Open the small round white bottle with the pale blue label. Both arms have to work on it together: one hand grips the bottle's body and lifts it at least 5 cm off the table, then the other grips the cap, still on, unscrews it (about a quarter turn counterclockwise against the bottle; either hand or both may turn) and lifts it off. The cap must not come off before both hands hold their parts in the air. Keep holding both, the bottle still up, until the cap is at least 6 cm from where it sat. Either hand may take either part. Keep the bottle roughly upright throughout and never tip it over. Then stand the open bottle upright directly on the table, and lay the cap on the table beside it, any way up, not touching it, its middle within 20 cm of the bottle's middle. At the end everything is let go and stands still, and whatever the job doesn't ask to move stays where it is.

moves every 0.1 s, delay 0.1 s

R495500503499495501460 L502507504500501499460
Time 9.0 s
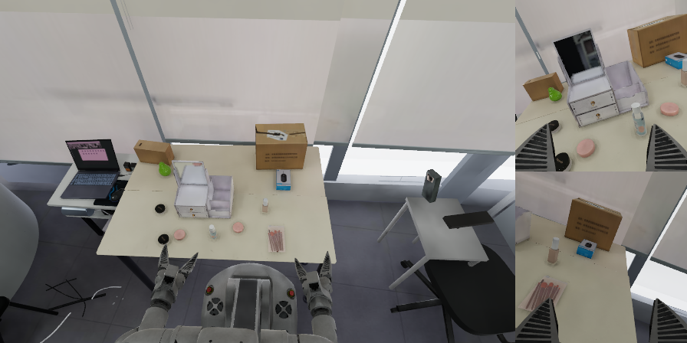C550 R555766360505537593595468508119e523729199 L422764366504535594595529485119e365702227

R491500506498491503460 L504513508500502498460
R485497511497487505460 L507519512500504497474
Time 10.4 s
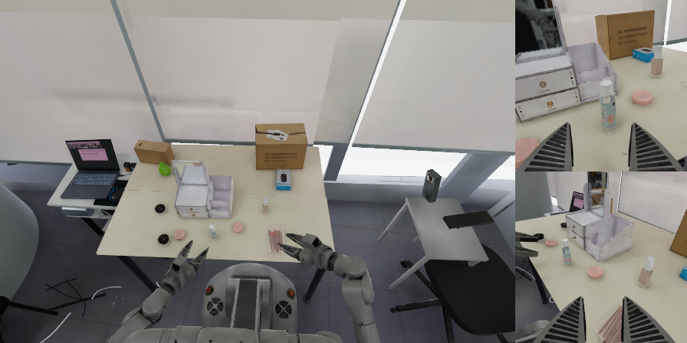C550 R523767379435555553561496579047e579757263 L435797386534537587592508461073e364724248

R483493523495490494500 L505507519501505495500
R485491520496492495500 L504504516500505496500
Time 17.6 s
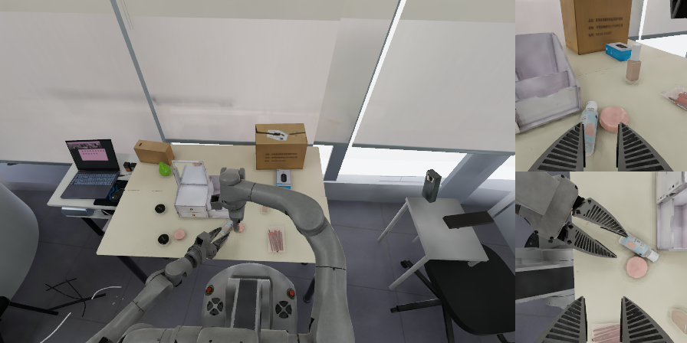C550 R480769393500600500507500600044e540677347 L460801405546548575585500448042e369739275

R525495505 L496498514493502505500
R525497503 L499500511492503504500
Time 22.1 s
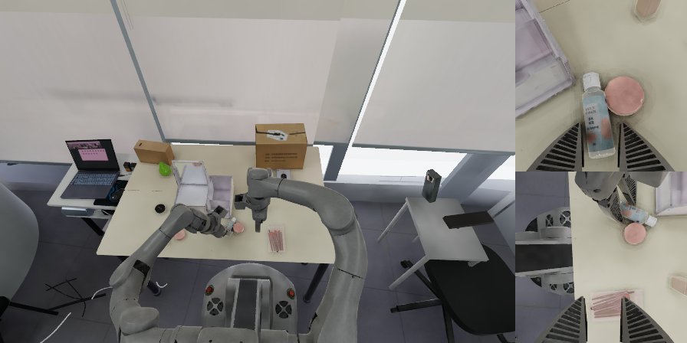C550 R500768393500600501508499600044e558666343 L461813412527590534581498441045e386725328

hold
hold
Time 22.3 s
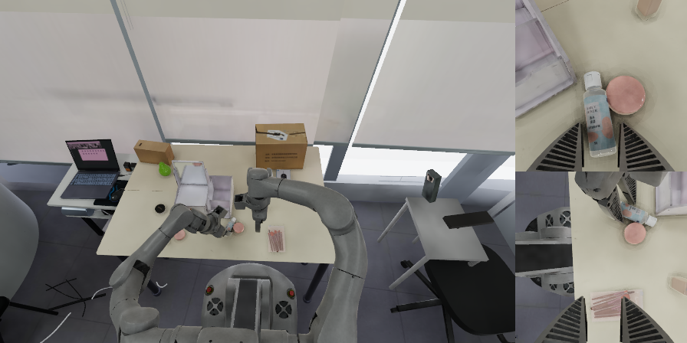C550 R500768393500600501508499600044e558666343 L461813412526590534581498441045e386725328

hold
L499500501501498500500
L499499501501496500500
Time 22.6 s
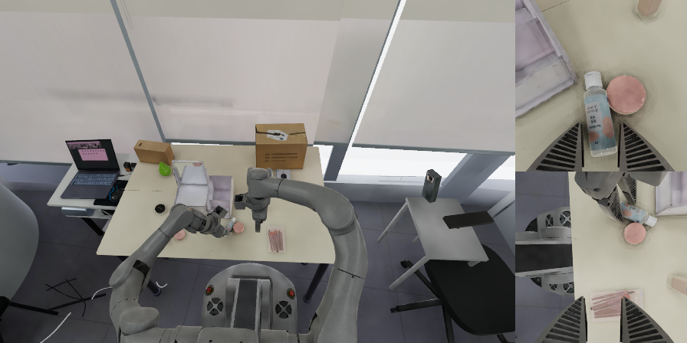C550 R500768393500600501508499600044e558666343 L461813412526590534581499442045e386725328

L501502499501495500500
L500501500501494500500e497498499
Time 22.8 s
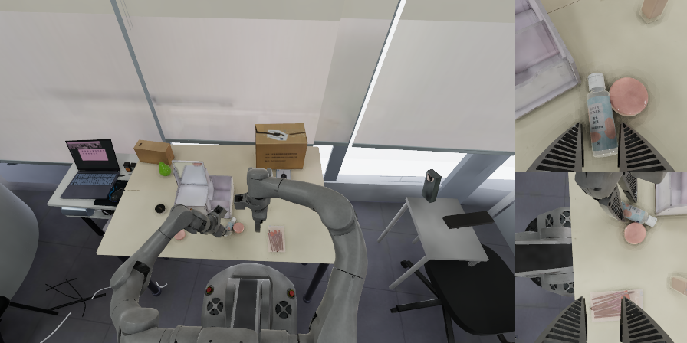C550 R500768393500600501508499600044e558666343 L460812413525590536583500444045e386726327

L501503499501494500500e495494500
L493497508503493501500
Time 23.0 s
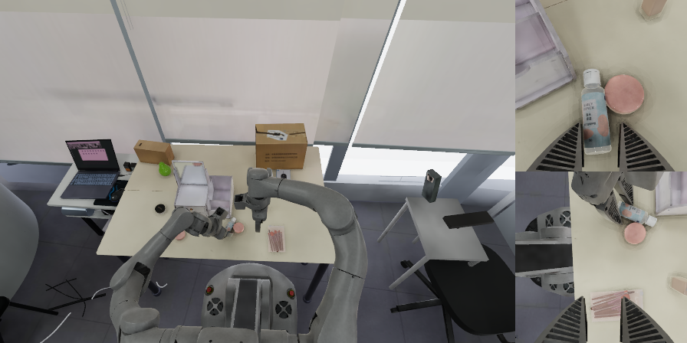C550 R500768393500600501508499600044e558666343 L461814411524590536585499447045e386727327

L496498506502494501500
L499501502502494500500
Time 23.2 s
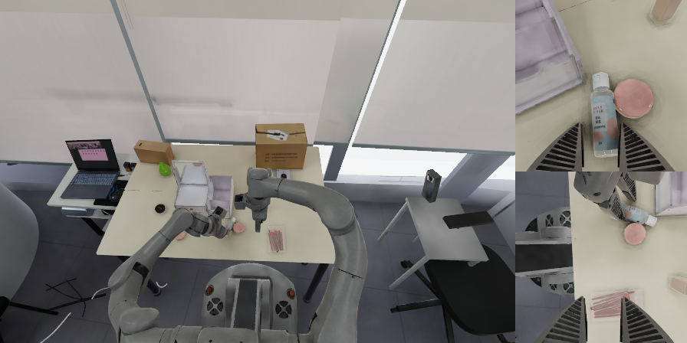C550 R500768393500600501508499600044e558666343 L460813413521590539587501451045e385726326

L501502500501496499494e496494500
L501502499500499499494e495490502
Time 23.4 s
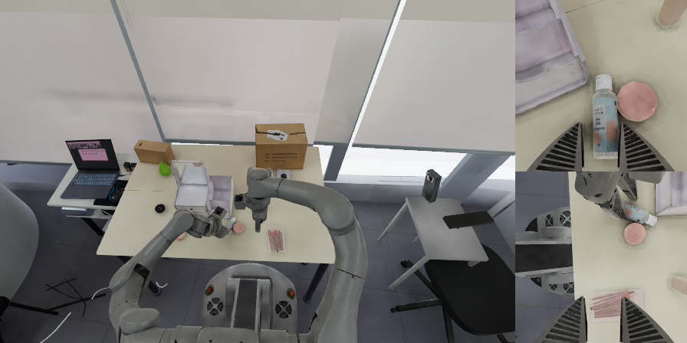C550 R500768393500600501508499600044e558666343 L461814412520589540589501454043e385726326

L496496506501499500488
L497497504501499500488
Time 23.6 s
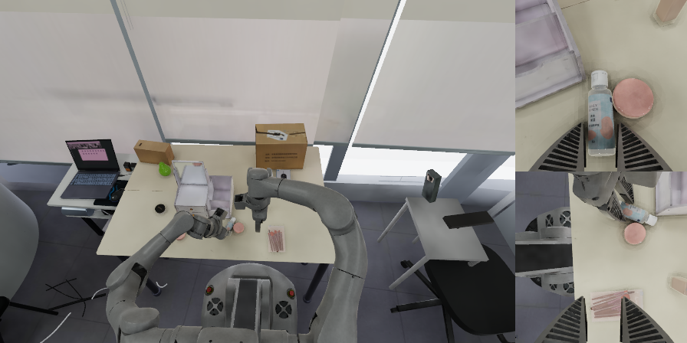C550 R500768393500600501508499600044e558666343 L460814412520589541589501454034e384725326

L498499502500499500488
L498501500500500501488
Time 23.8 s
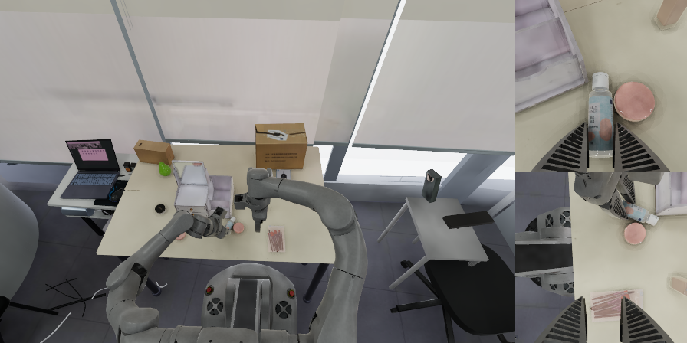C550 R500768393500600501508499600044e558666343 L460813413520589541589501454031e384725326

L500501500500500500488
L500499500500500500488
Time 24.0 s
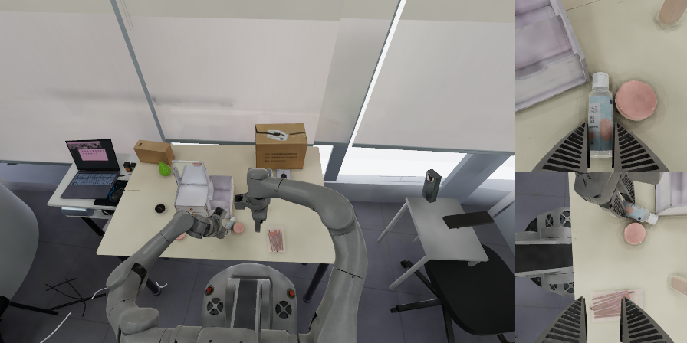C550 R500768393500600501508499600044e558666343 L460814413520589541589501455029e384725326

L500499500500500500494
L500500500500500500494
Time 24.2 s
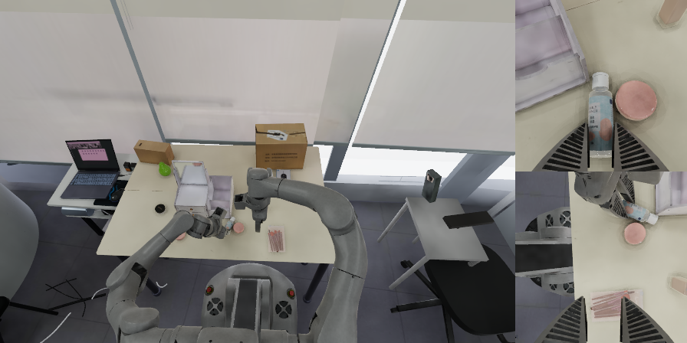C550 R500768393500600501508499600044e558666343 L460814413520589541589501455029e384725326

L500500500500500500494
L500499500500500500504
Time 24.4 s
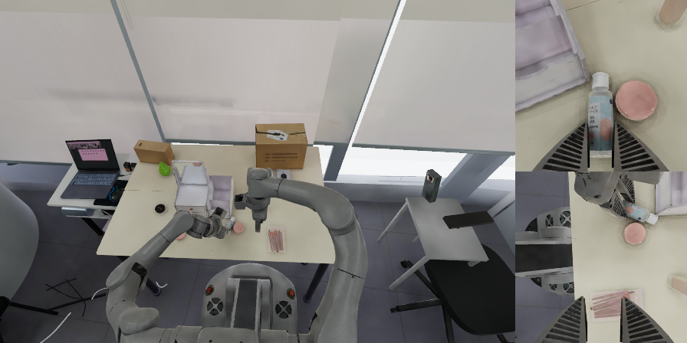C550 R500768393500600501508499600044e558666343 L460814413520589541589501455029e384725326

hold
L500500500
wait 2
L500498500502500499490
L501497499503500499490
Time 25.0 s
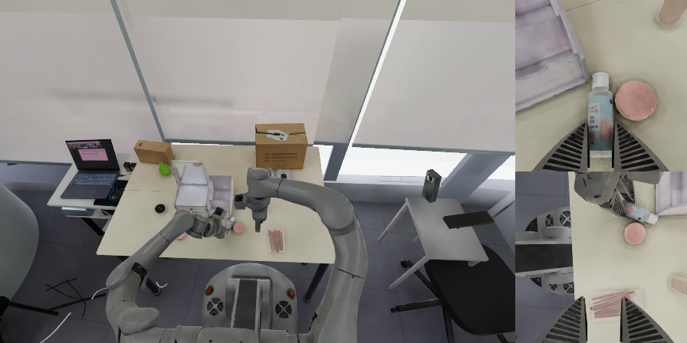C550 R500768393500600501508499600044e558666343 L460813413520589541589501454029e384725326

L500498498504500498490e487493491
L499497498506500497490e484492487
